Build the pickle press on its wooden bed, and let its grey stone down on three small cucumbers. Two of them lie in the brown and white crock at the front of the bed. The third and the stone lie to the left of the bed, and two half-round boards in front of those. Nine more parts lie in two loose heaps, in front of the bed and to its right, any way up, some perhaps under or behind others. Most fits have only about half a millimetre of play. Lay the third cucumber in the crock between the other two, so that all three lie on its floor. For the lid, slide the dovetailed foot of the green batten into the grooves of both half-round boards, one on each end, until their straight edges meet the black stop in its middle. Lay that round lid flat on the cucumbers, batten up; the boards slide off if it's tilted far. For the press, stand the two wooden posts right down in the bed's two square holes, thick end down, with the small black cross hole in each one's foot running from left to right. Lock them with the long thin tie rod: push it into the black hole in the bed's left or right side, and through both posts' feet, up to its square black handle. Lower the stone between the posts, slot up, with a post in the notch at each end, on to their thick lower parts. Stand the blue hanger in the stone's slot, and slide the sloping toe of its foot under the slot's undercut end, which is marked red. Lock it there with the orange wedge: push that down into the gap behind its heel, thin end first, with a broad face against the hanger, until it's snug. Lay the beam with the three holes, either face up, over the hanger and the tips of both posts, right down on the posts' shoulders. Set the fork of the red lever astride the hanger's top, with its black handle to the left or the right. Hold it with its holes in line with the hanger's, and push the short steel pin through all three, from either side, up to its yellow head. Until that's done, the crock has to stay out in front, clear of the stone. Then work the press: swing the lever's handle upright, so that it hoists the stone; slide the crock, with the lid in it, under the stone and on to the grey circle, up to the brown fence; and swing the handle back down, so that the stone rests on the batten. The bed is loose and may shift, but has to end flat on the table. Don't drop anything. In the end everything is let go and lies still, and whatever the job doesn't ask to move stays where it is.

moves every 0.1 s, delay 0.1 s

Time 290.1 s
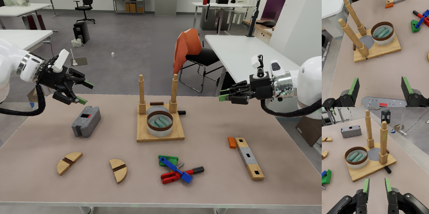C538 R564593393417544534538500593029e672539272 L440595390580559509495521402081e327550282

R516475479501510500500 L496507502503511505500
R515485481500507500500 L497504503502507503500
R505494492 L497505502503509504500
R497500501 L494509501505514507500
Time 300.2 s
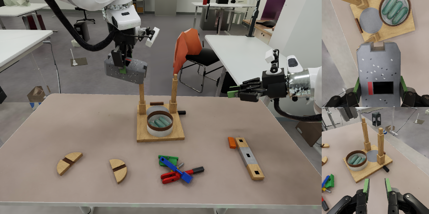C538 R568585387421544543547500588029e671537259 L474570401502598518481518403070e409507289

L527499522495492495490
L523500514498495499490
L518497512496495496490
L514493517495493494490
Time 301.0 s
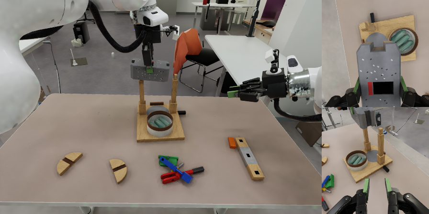C538 R568585387421544543547500588029e671537259 L496575411511599504499505400070e440521299

L507493512498495497490
L509498510499496498490
L507495509499497498490
L501491508500497498490
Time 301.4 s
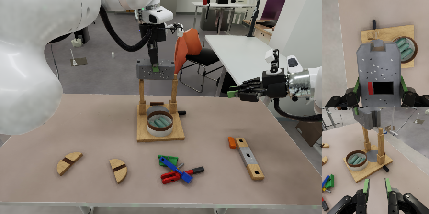C538 R568585387421544543547500588029e671537259 L501576414515599501504500400070e442526305

L499491507500497499490
L501493507500497499490
L503494507500497499490
L501494508500497499490
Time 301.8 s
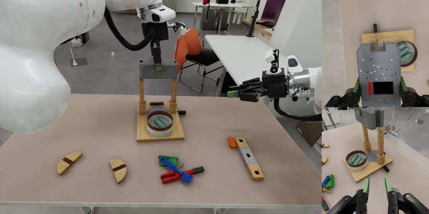C538 R568585387421544543547500588029e671537259 L504576415516599499506498400070e443529309

L498492506
L496492504
L495492504
L495492504
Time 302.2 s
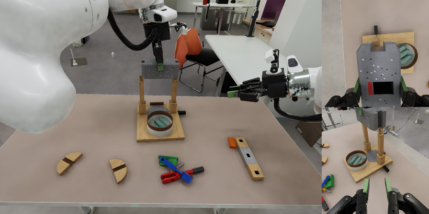C538 R568585387421544543547500588029e671537259 L505576416517599499507498400070e443530310

L494492504
L495495502
L498498500
hold
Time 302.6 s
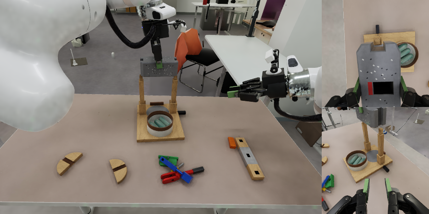C538 R568585387421544543547500588029e671537259 L504574417517599500508498400070e443530311

hold
L498499501
hold
hold
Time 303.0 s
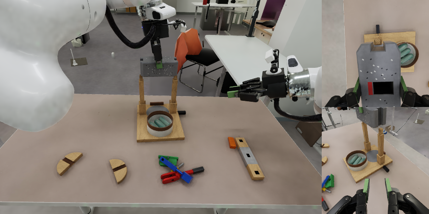C538 R568585387421544543547500588029e671537259 L504574417517599500508499400070e443530310

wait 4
L500501501
L500504501
L500507501
L500507501
L501506500
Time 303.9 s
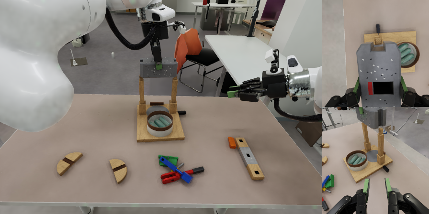C538 R568585387421544543547500588029e671537259 L504576417517599500508499400070e443529310

L500505500
L500506499
L500506500
L501506500
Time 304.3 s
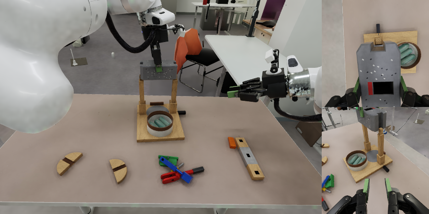C538 R568585387421544543547500588029e671537259 L503579417517599500508499400070e443529309

L500505500
L500506499
L500507499
L501506499
